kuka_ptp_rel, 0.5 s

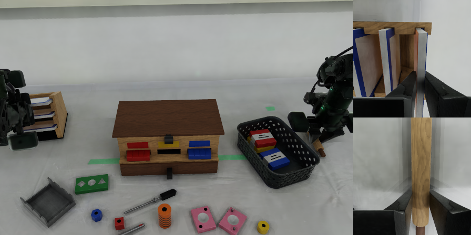R joints -10 139 95 -41 0 -6, 455 -390 14, 10 0 -99, -6 -100 0, 20. L joints 7 120 51 44 -1 -90, 513 382 125, 90 11 -42, 42 6 91, 8. Camera -105 30 561, 78 -4 -62, -5 -100 0

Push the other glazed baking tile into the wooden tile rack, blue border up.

R: GRIP(8.8)
L: PTP_REL {A1 0.06, A2 3.11, A3 3.22, A4 -0.08, A5 0.05, A6 0.03}
L: GRIP(0.0)
